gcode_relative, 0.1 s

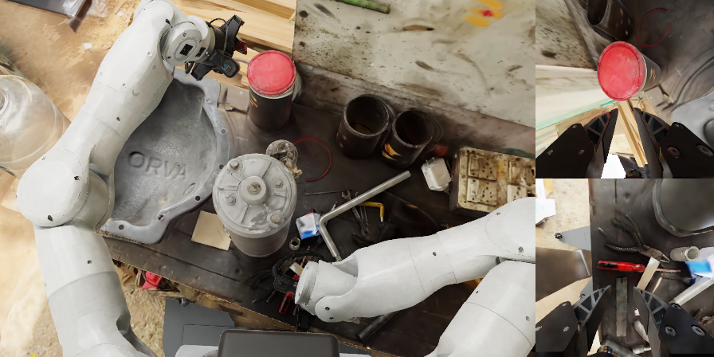R 162 -69 56, 2 9 -100, 96 -27 0, 36. L 646 114 235, 37 -38 -85, -59 60 -53, 24. Camera 94 14 1060, 32 2 -95, 6 -100 0

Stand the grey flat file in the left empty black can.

T1 G91 G1 X0.7 Y-0.7 Z-4.8 A0.1 B-0.2 C0.2 S35.5
T2 G91 G1 X0.0 Y0.0 Z0.0 A0.0 B0.0 C0.0 S26.0
